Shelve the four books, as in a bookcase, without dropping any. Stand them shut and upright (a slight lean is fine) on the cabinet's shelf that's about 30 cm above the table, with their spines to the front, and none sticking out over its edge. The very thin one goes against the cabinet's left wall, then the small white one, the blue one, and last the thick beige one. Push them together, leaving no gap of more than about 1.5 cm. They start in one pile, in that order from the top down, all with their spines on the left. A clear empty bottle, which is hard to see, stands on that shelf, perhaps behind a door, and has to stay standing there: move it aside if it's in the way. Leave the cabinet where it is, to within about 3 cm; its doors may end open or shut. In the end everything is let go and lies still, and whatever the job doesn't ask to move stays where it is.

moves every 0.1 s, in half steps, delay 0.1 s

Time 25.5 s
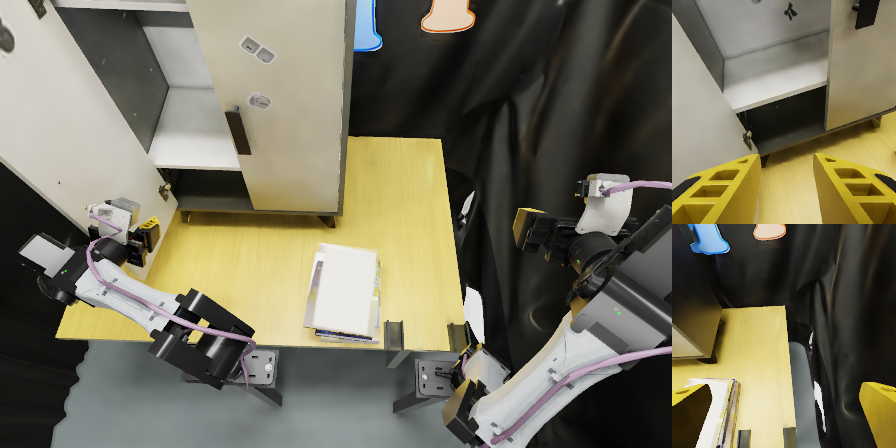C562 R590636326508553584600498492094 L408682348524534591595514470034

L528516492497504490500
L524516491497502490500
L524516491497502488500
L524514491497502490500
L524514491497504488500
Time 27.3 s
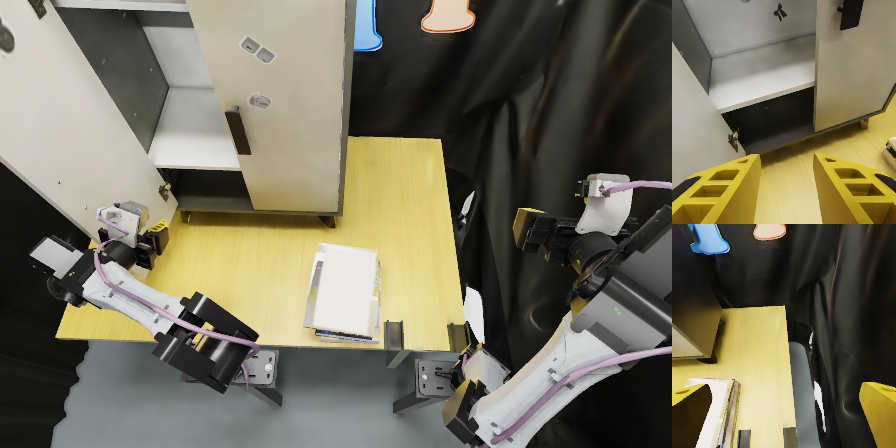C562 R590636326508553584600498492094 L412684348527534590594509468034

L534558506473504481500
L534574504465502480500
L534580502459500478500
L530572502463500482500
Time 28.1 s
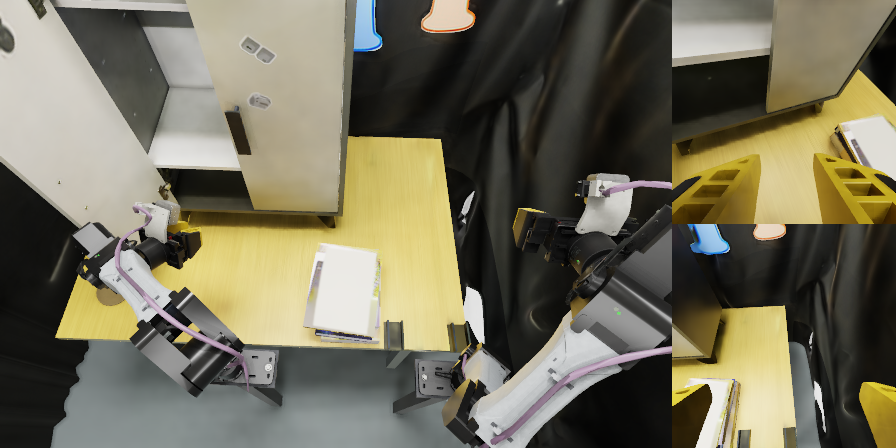C562 R590636326508553584600498492094 L427700350546547575588480458034

L540574500463506482500
L536566502467506486500
L538570500467506486500
L542570500465506486500
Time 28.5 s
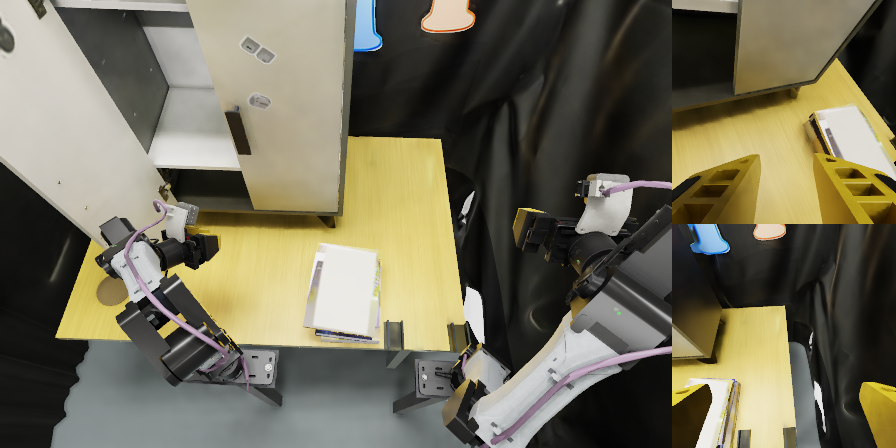C562 R590636326508553584600498492094 L436710351557552563582463457034

L538564500469506486500
L540568500467506486506
L544568498467508484506
L540562498469508488500
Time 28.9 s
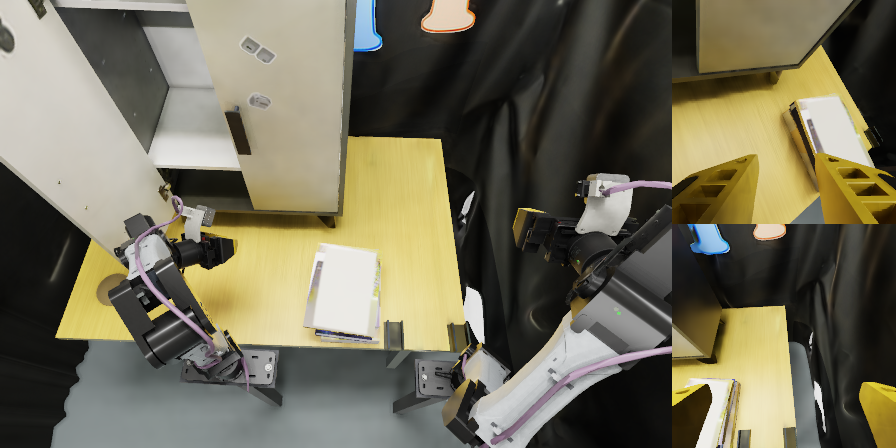C562 R590636326508553584600498492094 L444719351566554552575448458038

L544564496467508486500
L548562495467508486500
L544558496471506486500
L548558493469506484507
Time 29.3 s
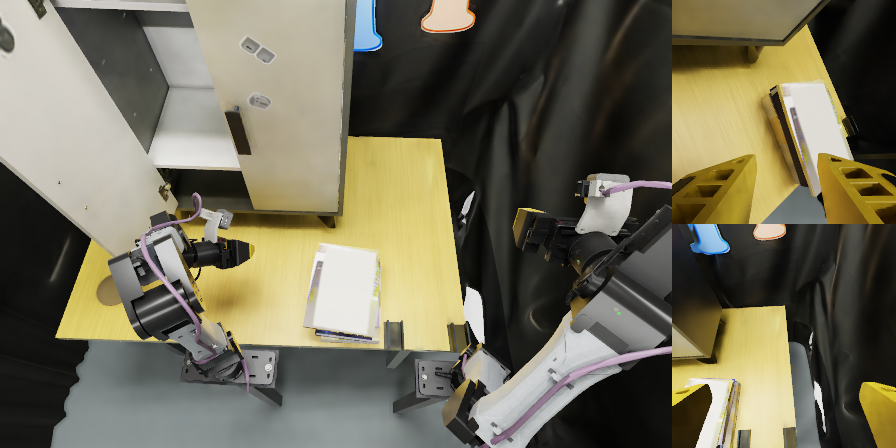C562 R590636326508553584600498492094 L453728350575554537566435462040

L550556495469506482507
L546548495473506483500
L554550493471508480500
L556548495469508480500
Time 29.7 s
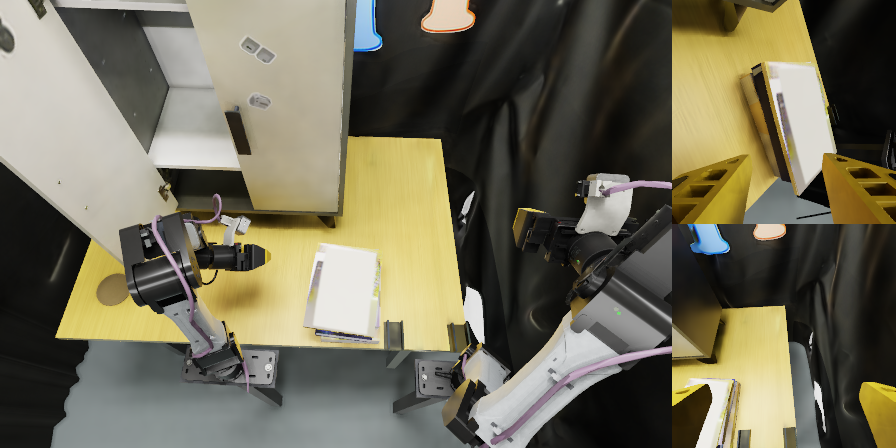C562 R590636326508553584600498492094 L462737348582552524558424470046

L550544495473506481500
L552542499473506481505
L548538503475504479505
L546538503475504481500
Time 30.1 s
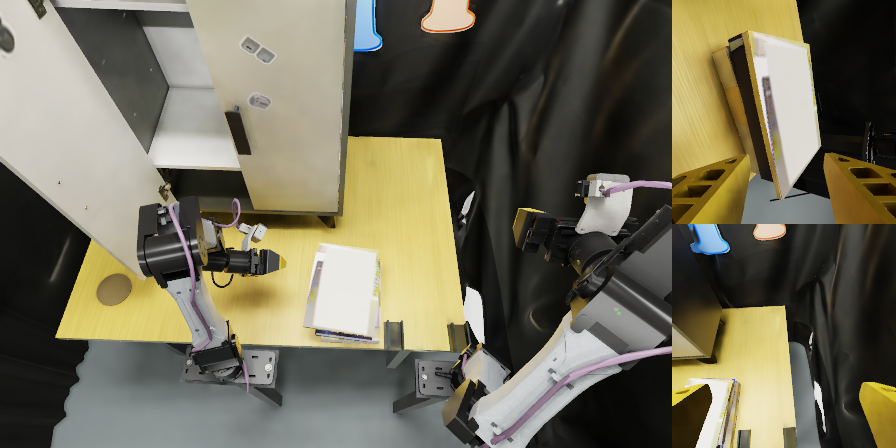C562 R590636326508553584600498492094 L471744345588547511548414480050

L542538498477506485500
L532530496481506491500
L524528497486506495500
L518524495488506497500
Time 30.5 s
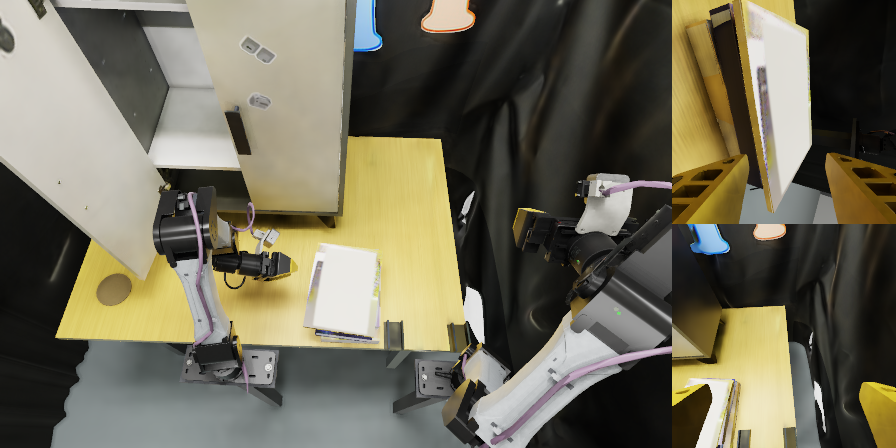C562 R590636326508553584600498492094 L478750344591541502541410488051

L514522493488504497500
L512520493488504497500
L512518493490502497500
L512516491490504499500
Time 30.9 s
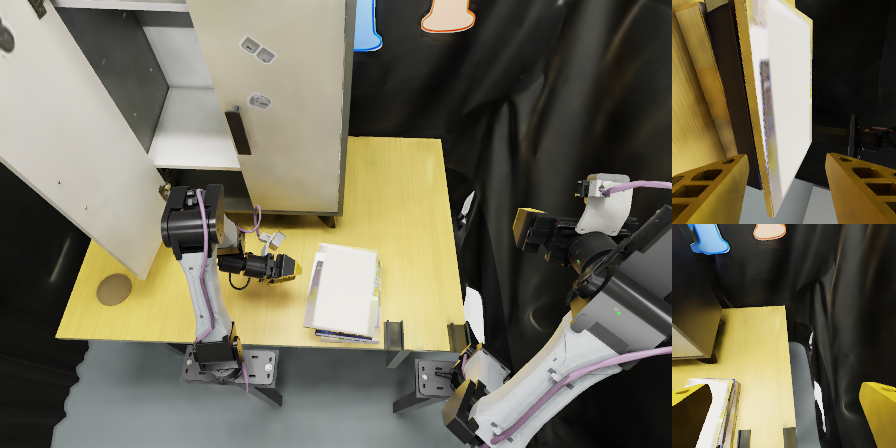C562 R590636326508553584600498492094 L481753343592539498539408491051

L510516491490504499500
L510516493490504499500
L506512494490502499500
L502508494492500500500
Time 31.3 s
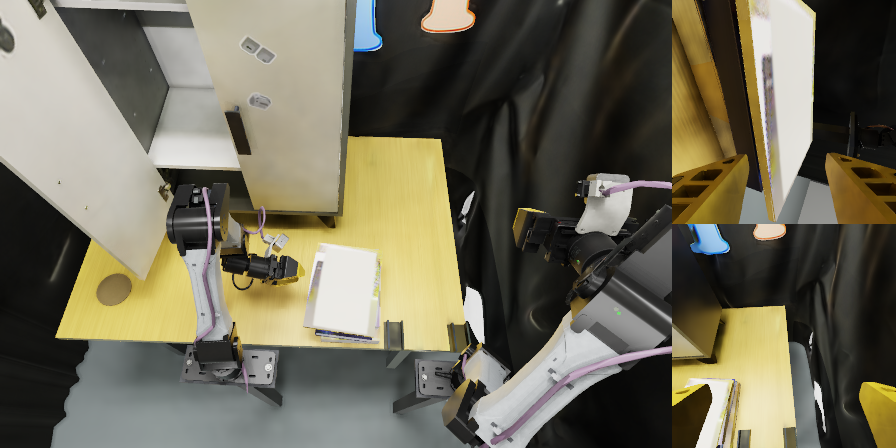C562 R590636326508553584600498492094 L482755342592539495538408492051

L500506494494500500500
L500506496494500500500
L500506496494500500500
L500506496494500500500
L500504496
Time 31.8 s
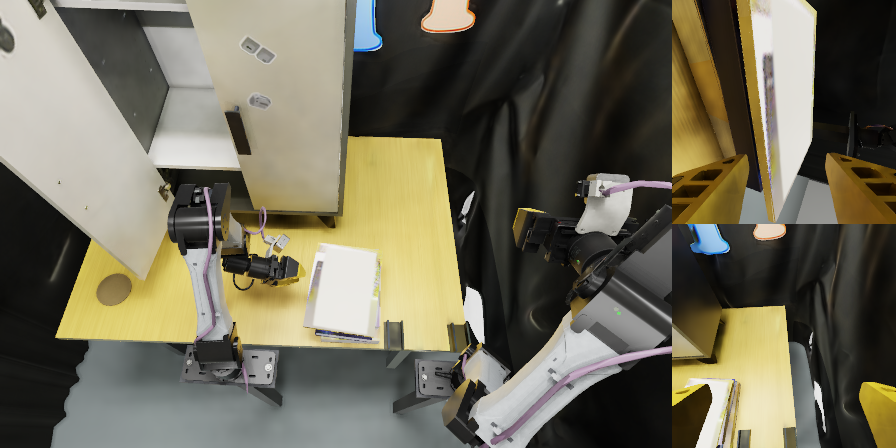C562 R590636326508553584600498492094 L483755342592538494538408493051

L500502496
hold
hold
hold
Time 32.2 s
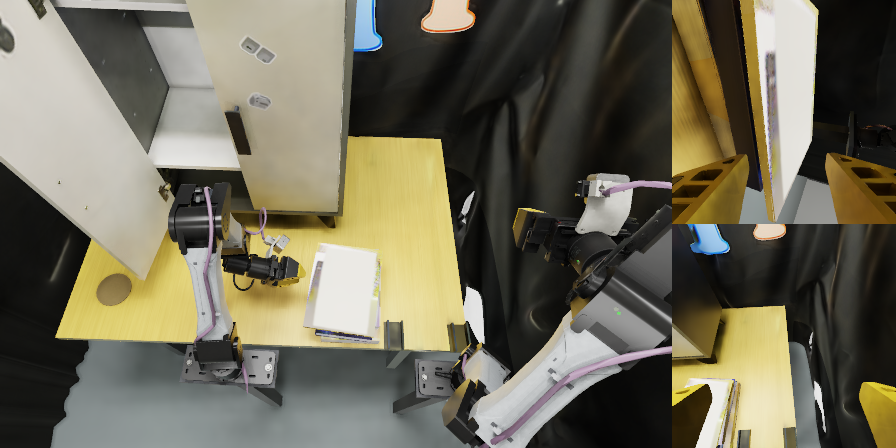C562 R590636326508553584600498492094 L483755342592538494538408494051

hold
hold
hold
hold
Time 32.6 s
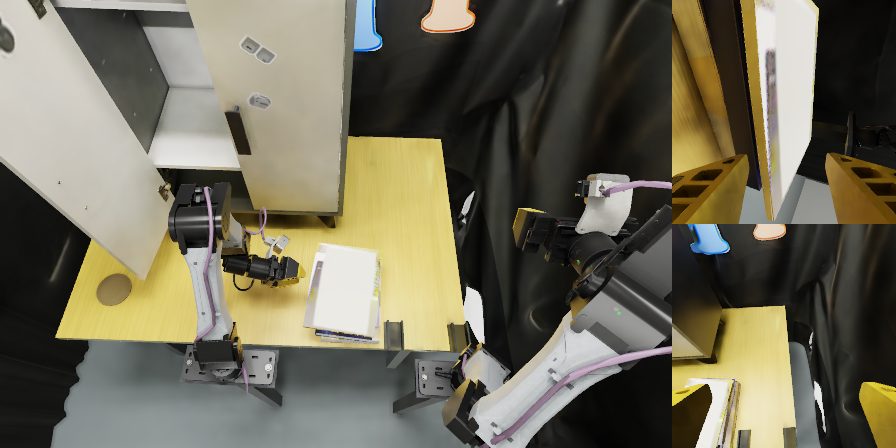C562 R590636326508553584600498492094 L483755342592538493538408495051

L512524507502498500500
L527544517506496500500
L539550524508494500500
L544542530510490499500
L546518532512490497500
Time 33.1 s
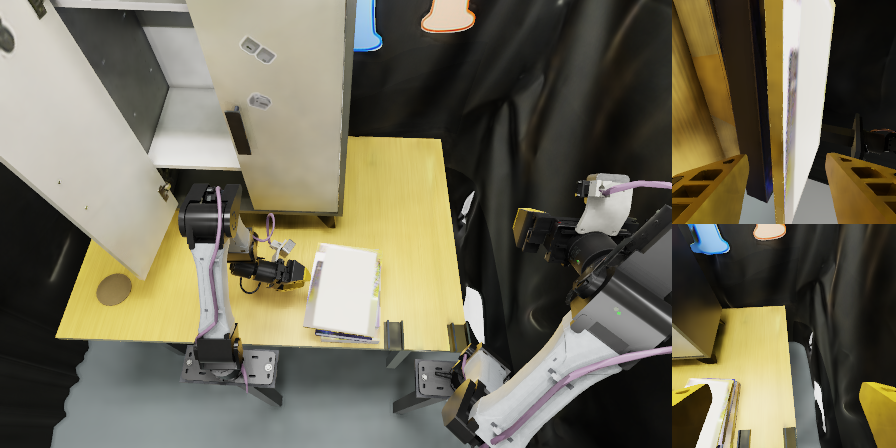C562 R590636326508553584600498492094 L487762341592539492539408497051

L548502529512492497500
L549494513510496495500
L548492497506500496500
L535496484500500498500
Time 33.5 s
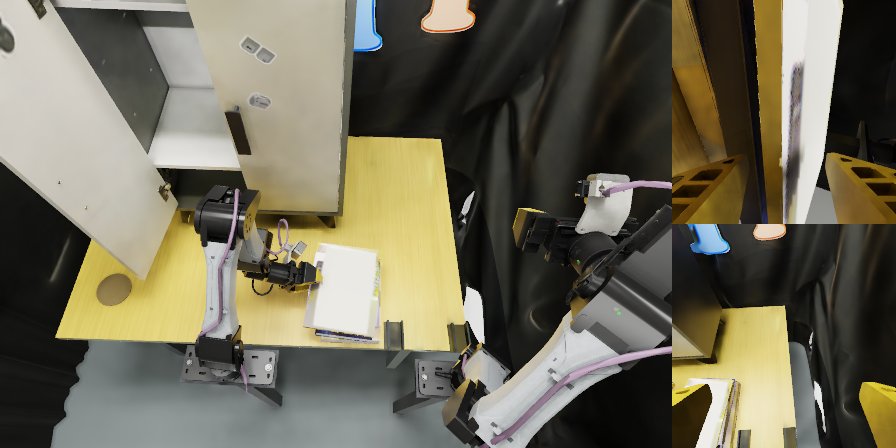C562 R590636326508553584600498492094 L495764341592539493539408497051

L523498479494502500500
L512484491
L506468502500498500500
L504450508502496500500
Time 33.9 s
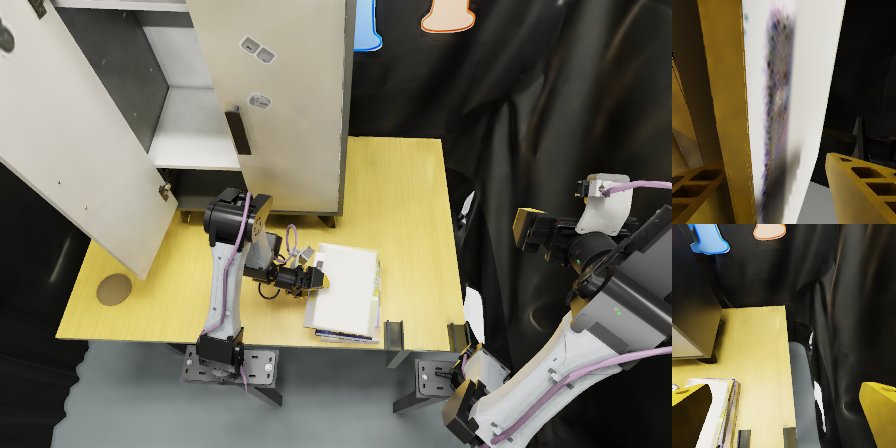C562 R590636326508553584600498492094 L498764337591539489539408502051

L507432514504496500500
L513418519514498497500
L517410519522500497500
L513434515520502497460
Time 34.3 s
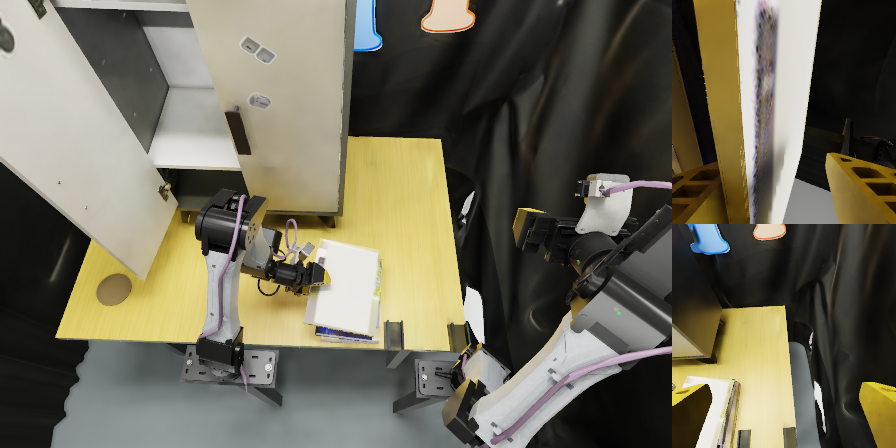C562 R590636326508553584600498492094 L499755337592539490539408502051

L509460512516500497460
L503484510510498499467
L500488508508498500488
L501488510510500499490
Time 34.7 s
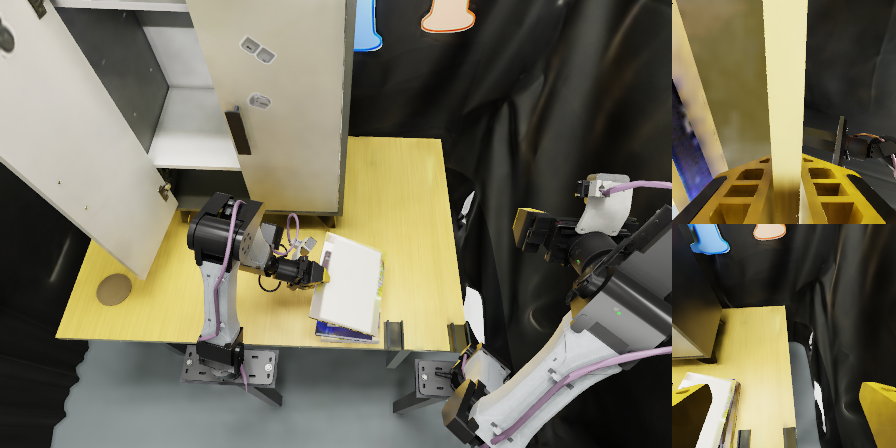C562 R590636326508553584600498492094 L501750338592538491539408499010

L501488510510500499490
L501488510508500500490
L486460509508498500490
L474432507506498500490
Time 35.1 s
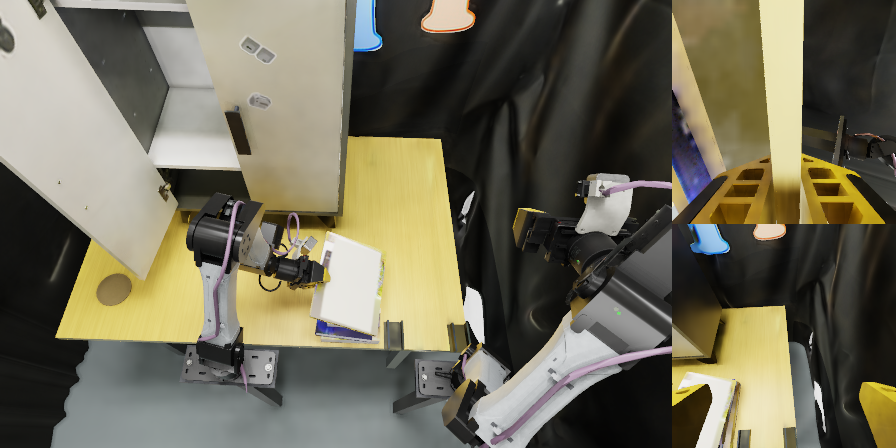C562 R590636326508553584600498492094 L501749338592539491539408498010

L452416507510494501490
L436414503512490503490
L420428496512486507490
L413438487513482511490
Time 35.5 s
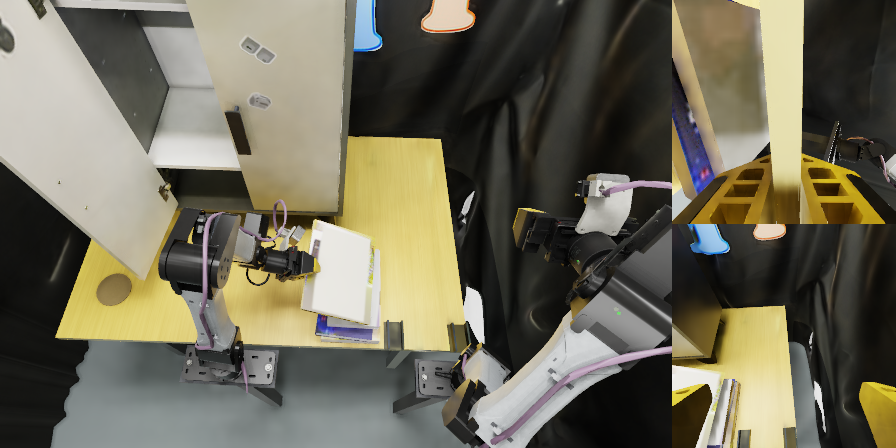C562 R590636326508553584600498492094 L493737341590543500543410495010

L441462479506490508490
L475482477
L499496482498506498490
L505498488500506496490
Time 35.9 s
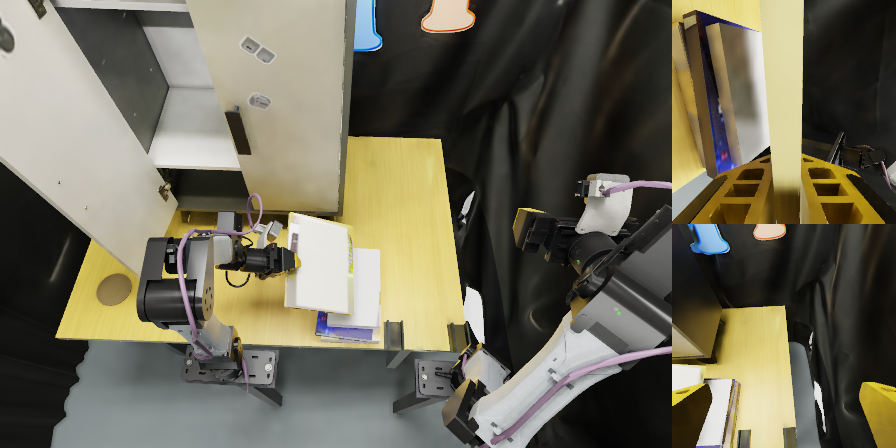C562 R590636326508553584600498492094 L483732341587549511549413496010

L506494494502506494490
L506492498504506492490
L506492500504504492490
L506492502504504492490
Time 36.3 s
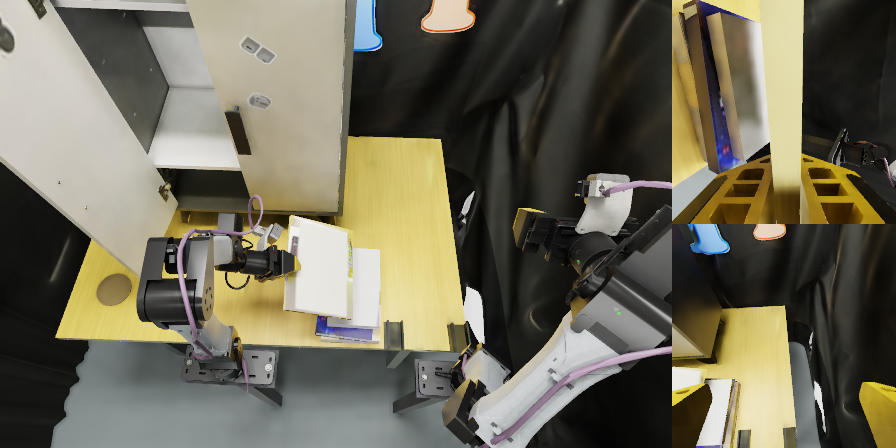C562 R590636326508553584600498492094 L483732339586550509550414496010

L506490504502502492490
L506490504502502492490
L504490506
L502492506
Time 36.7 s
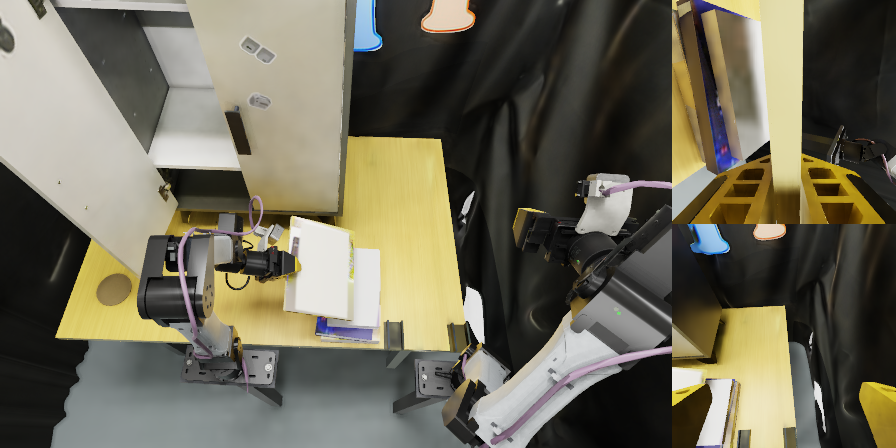C562 R590636326508553584600498492094 L483732339587548508548413495010

L502494506
L500496504
hold
hold
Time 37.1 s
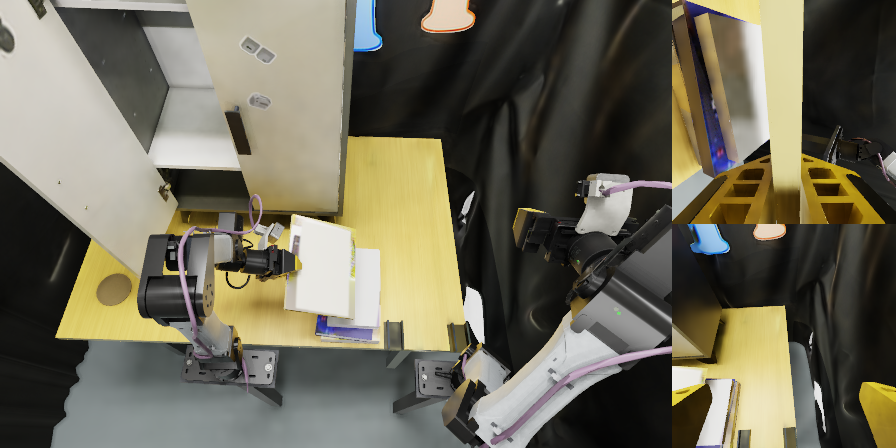C562 R590636326508553584600498492094 L483731339588546508547412494010

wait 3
L467472484501488510490
L434442468503478516490
L412416457507468524490
L405414447508466528490
L417428448506468528490
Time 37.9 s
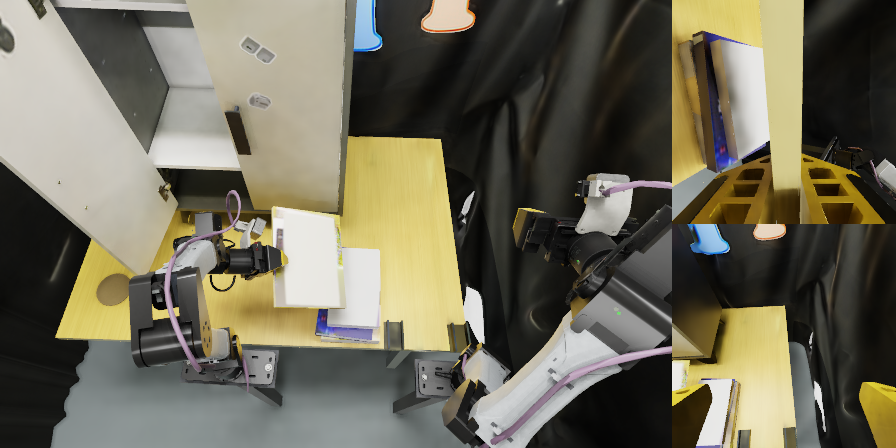C562 R590636326508553584600498492094 L474719339584548524551414493010

L422434460508468528490
L426436474512468527490
L427436484516468529490
L424438496518468529490
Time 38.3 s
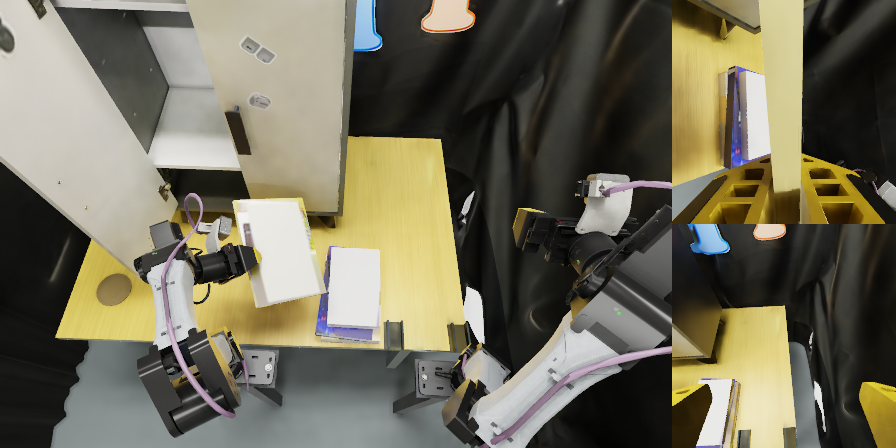C562 R590636326508553584600498492094 L461705336572552546560420496010

L420442504518466531490
L413444513518464531490
L409444519518462533490
L401440527520462535490
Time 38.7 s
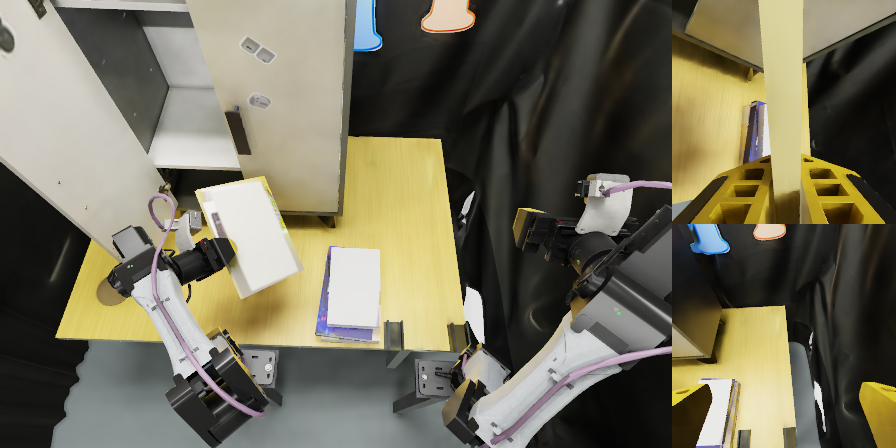C562 R590636326508553584600498492094 L449694337556552564568427500010

L398436536520462539490
L392428546524460541490
L387418554526460545490
L387404566531460546490
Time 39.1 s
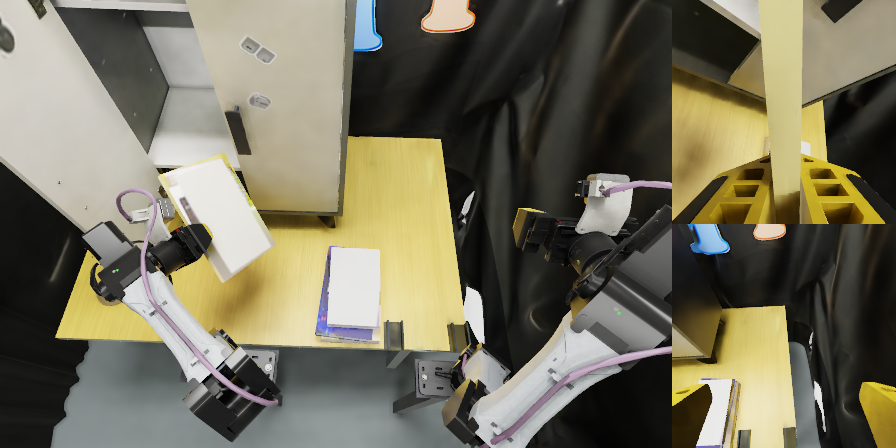C562 R590636326508553584600498492094 L437684342538551578577436505010

L388392576535462550490
L391384588539462550490
L393380596543462552490
L414404573536466542490
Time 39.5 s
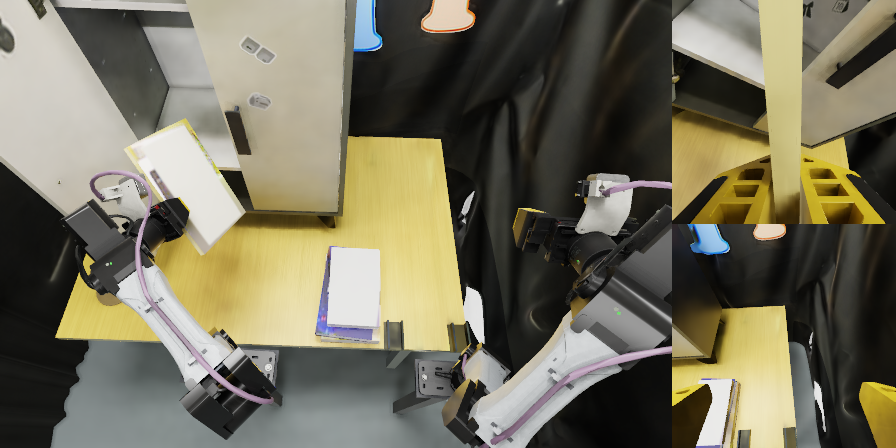C562 R590636326508553584600498492094 L426673352521544587585447506010

L416402575540466542490
L416396581544464542490
L419396595546464544490
L417396599550462543490
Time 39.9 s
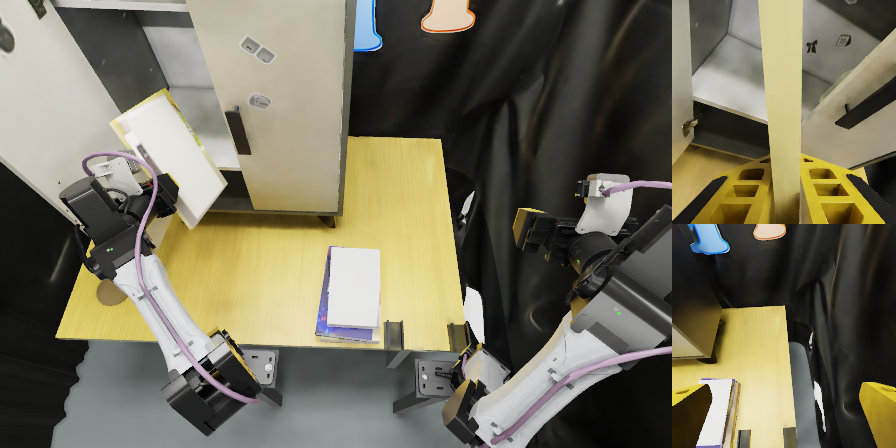C562 R590636326508553584600498492094 L420667363512537592589456507010

L426398574546464538490
L426400574550464537490
L428404580552462535490
L436410568548466533490
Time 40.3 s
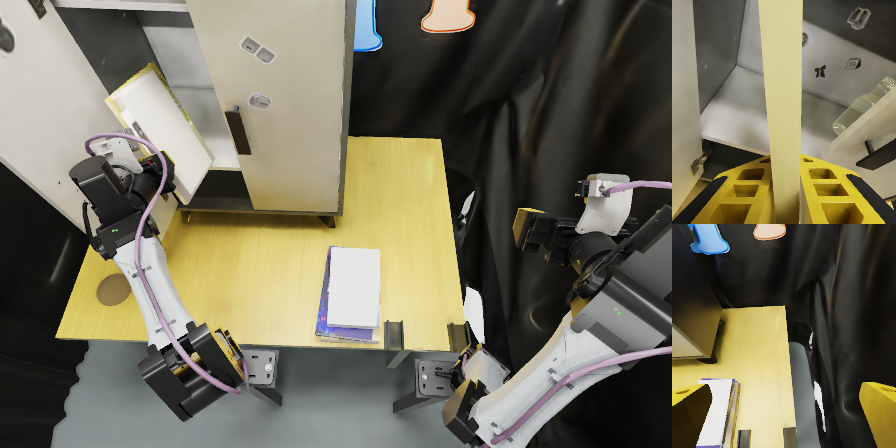C562 R590636326508553584600498492094 L416665375504529596593463507010

L438420570548464529490
L436422570550462529490
L439422557548464527490
L441432561549464525490
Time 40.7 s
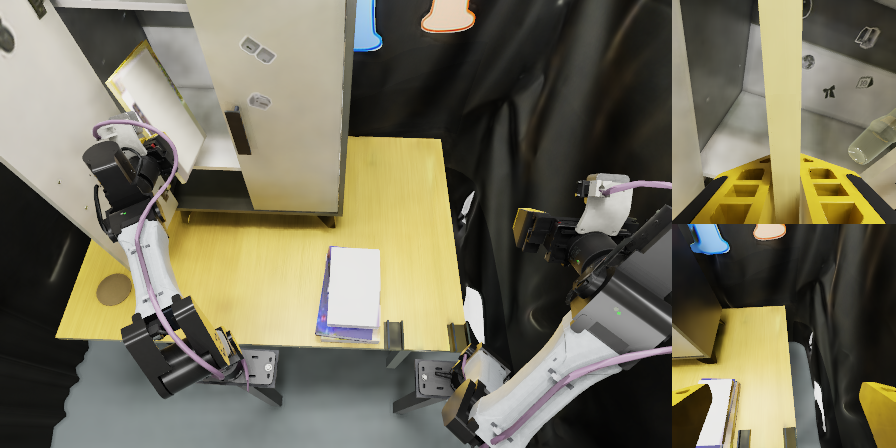C562 R590636326508553584600498492094 L413665387499521598595469508010

L437434564551462525490
L443430551549464523490
L443436553551462523490
L441434555553460523490
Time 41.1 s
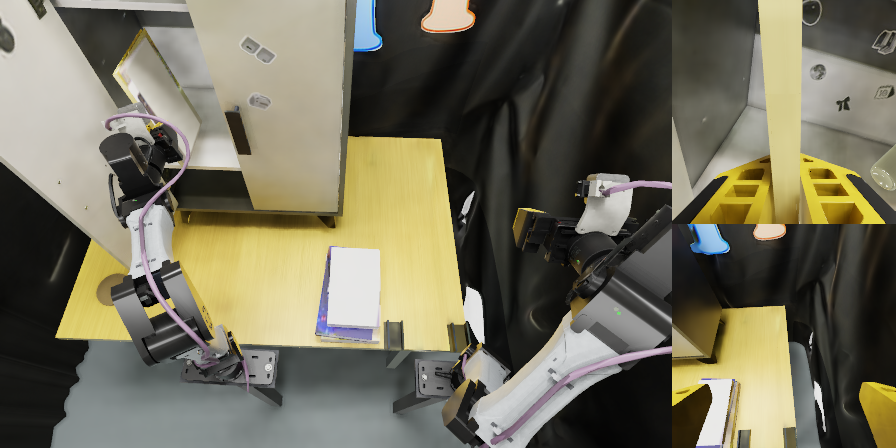C562 R590636326508553584600498492094 L410669398494515599596474510010

L439434565557460525490
L441446563553462521490
L443442557551464519490
L447426553553466521490
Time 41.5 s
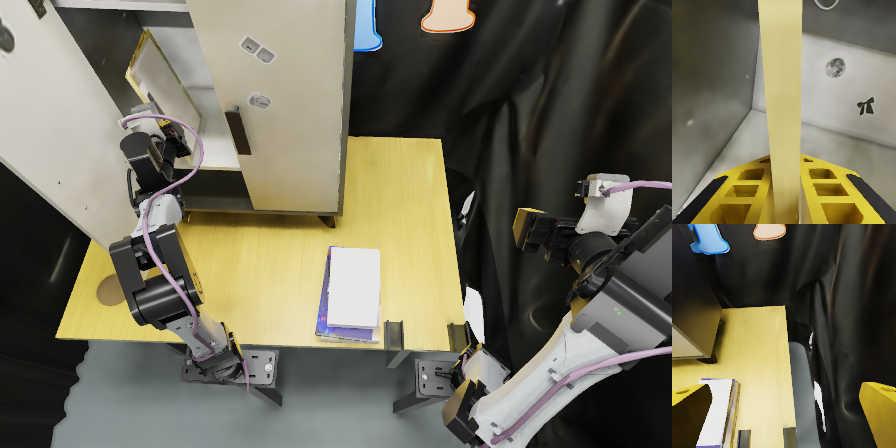C562 R590636326508553584600498492094 L408680410489510599596476513010

L452412535549468519490
L458430530541472516490
L459444528537474514490
L460456530533476512490
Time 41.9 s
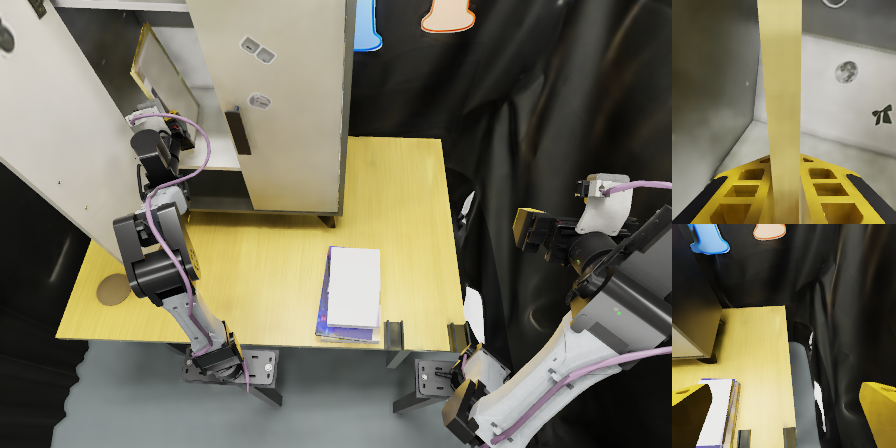C562 R590636326508553584600498492094 L406683419486503599597479514010

L461466528529476510490
L463464514525476509490
L464472508520476507490
L462478504516476505490
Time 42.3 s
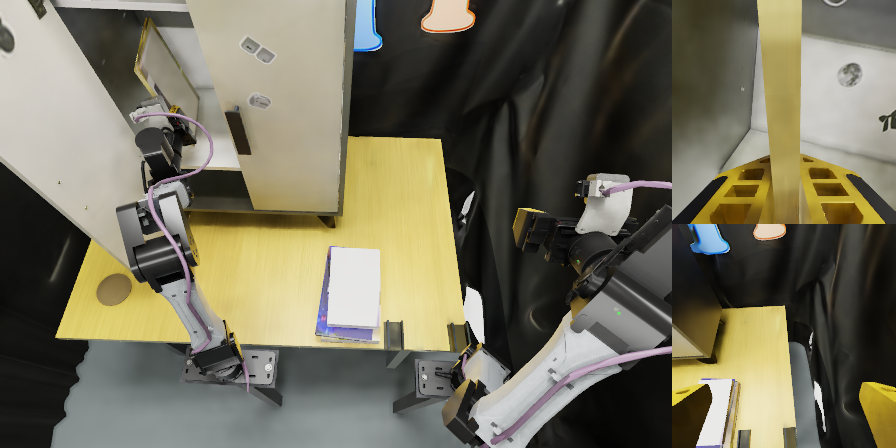C562 R590636326508553584600498492094 L405684424487499599597480513010

L462482504514476503490
L462486504512478503490
L462492504510478501490
L462496504508478502490
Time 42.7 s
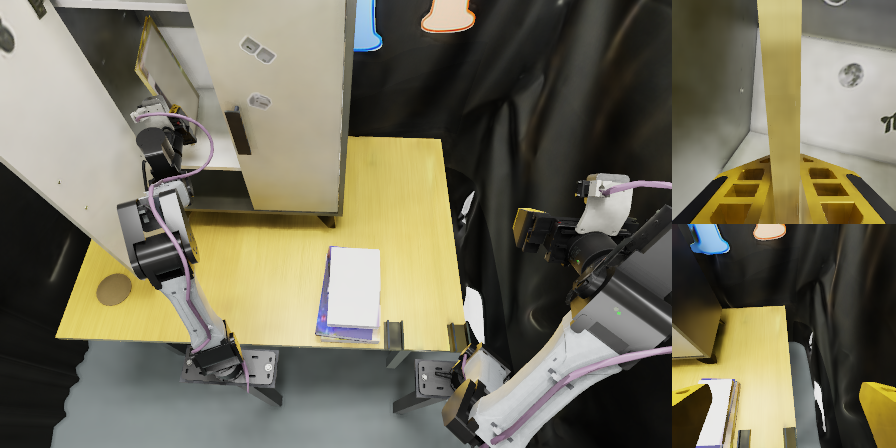C562 R590636326508553584600498492094 L405685425487498599597481512010

L460502502508476502490
L462506502506478500490
L462504500506476500490
L462504498504476500490
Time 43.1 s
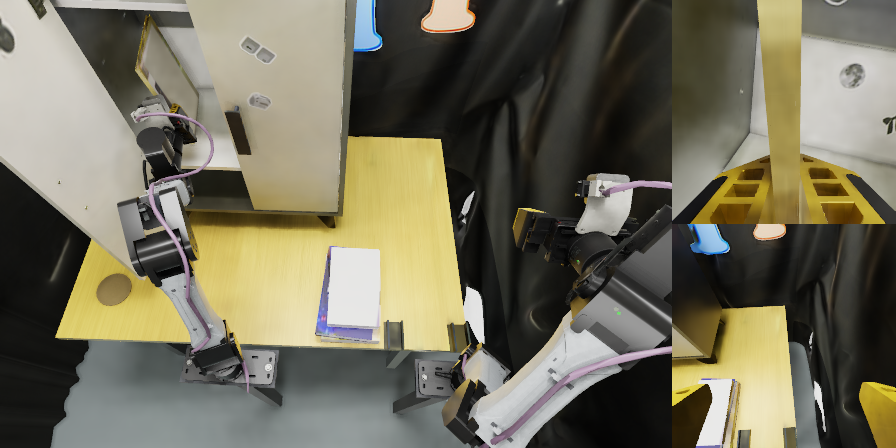C562 R590636326508553584600498492094 L405685426487497599597481512010

L462504498504476500490
L464504498504476500490
L464504498504476500490
L464504496504476500490
L466502496504478500490
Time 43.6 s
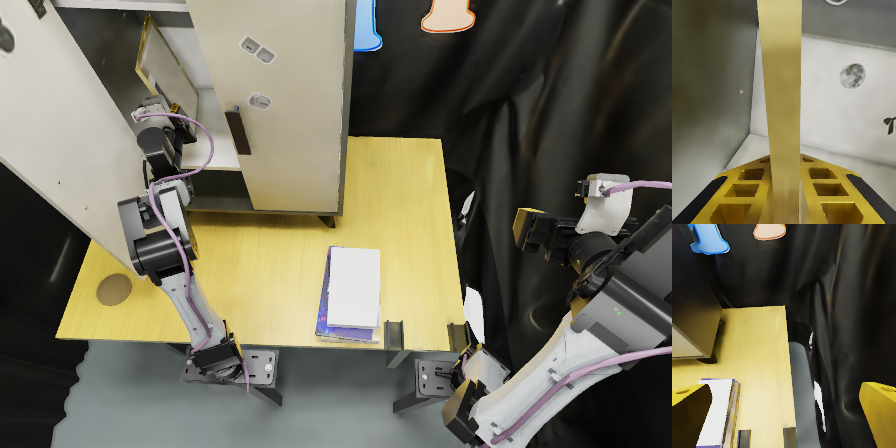C562 R590636326508553584600498492094 L405685426487496599597481512010

L466502496502478500490
L468500494502480500490
L472500494502482500490
L474500493500486500490
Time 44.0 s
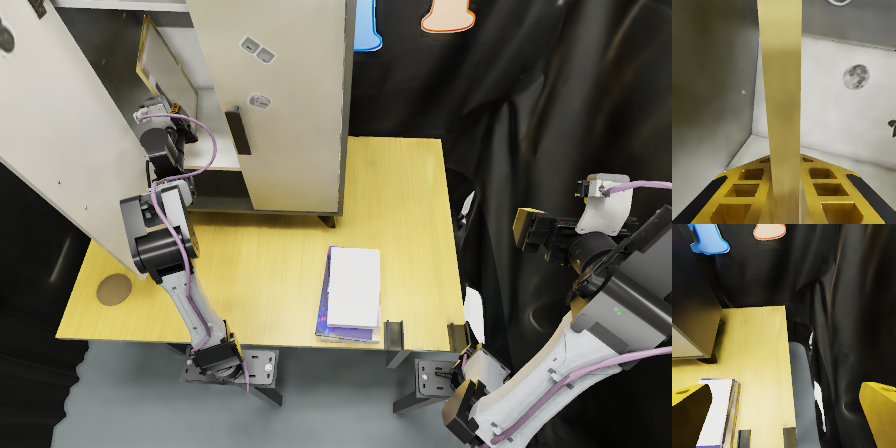C562 R590636326508553584600498492094 L405686427485495599597481514010

L476498493500488500490
L482498495500490500490
L486498495500494500490
L490498497
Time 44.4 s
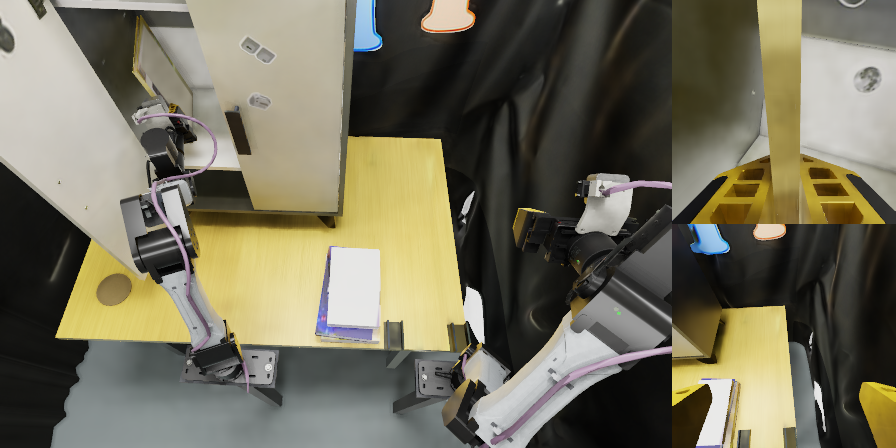C562 R590636326508553584600498492094 L402686427480495598596480519010

L494498496
L496498498
hold
hold
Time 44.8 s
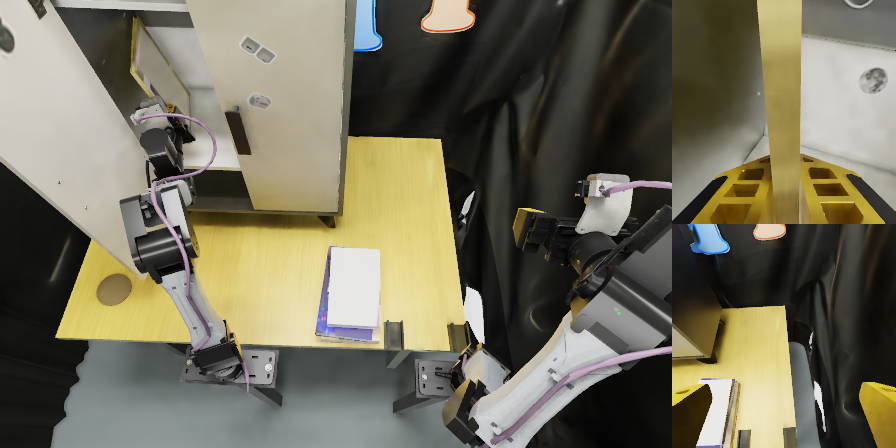C562 R590636326508553584600498492094 L401686426478495597596481521010

L504498500
L504498500
L504498500
L504498500
L504498500
L504498500
L506498500500502500518
L506498500500502500518
L506498500500502500515
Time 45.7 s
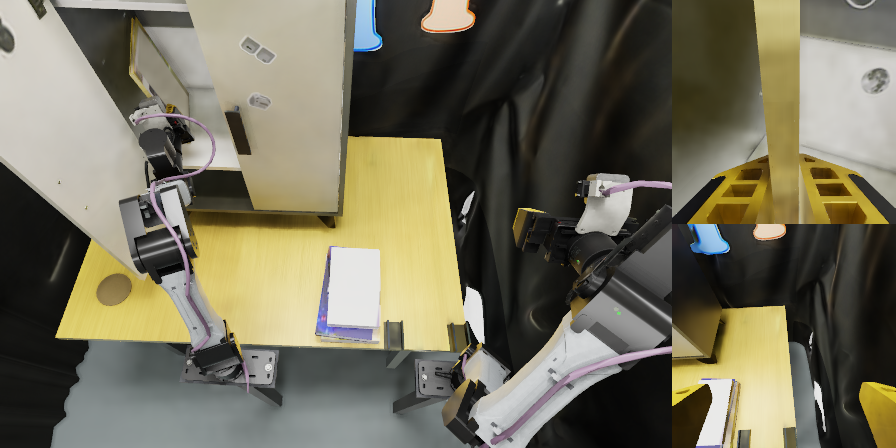C562 R590636326508553584600498492094 L400686426478495597596481521019

L508498502
L510498503
L510498503
L520494497502502500515
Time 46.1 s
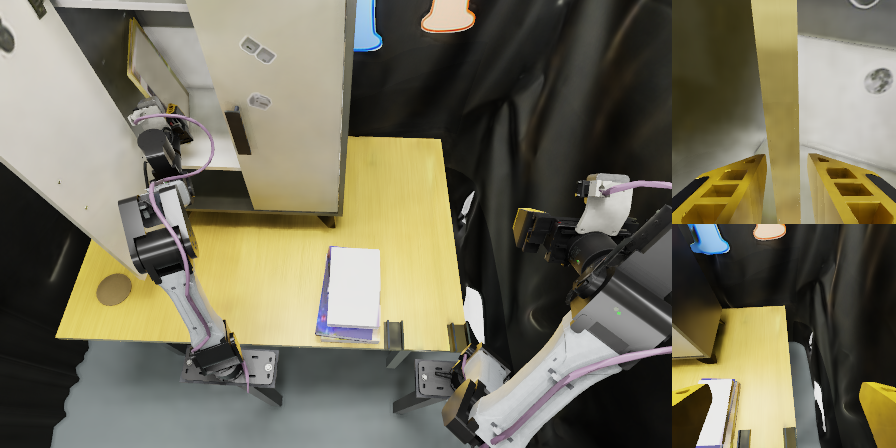C562 R590636326508553584600498492094 L400686426477495597596481521027

L526490493502502500515
L531484472504500502520
L538476454506500502512
L538476432506500502509
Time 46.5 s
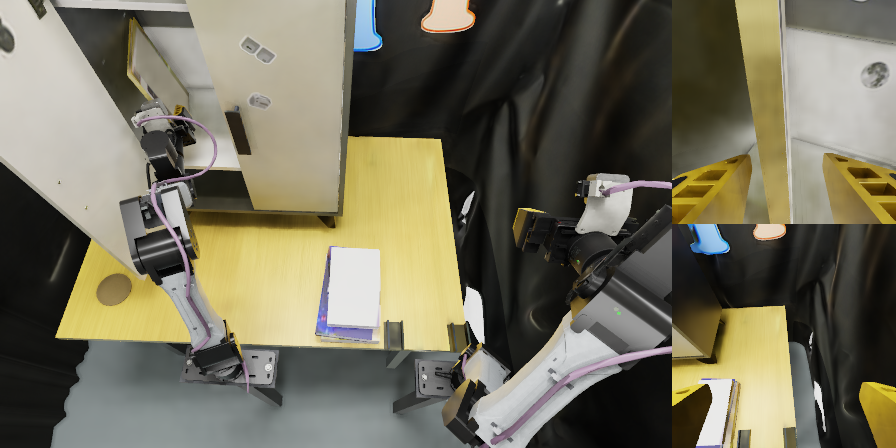C562 R590636326508553584600498492094 L402688424478497597596481521050

L536476422506500502500
L525478443506500502500
L526500461496510496500
L530522470483518491500
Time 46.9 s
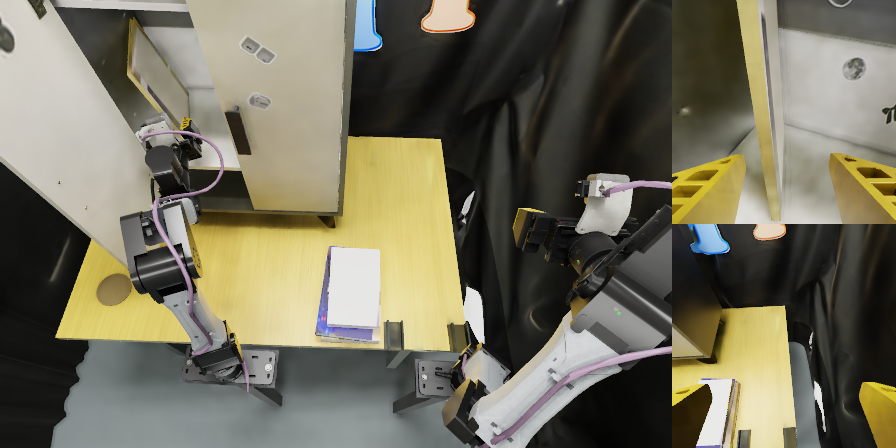C562 R590636326508553584600498492094 L407686414478497598596480521055

R491524515502484496500 L540548464471528486500
R482550529502468494500 L550562459465534480500
R474570539503454490500 L550570455463534478500
R469566548509446485500 L553578451459534476500
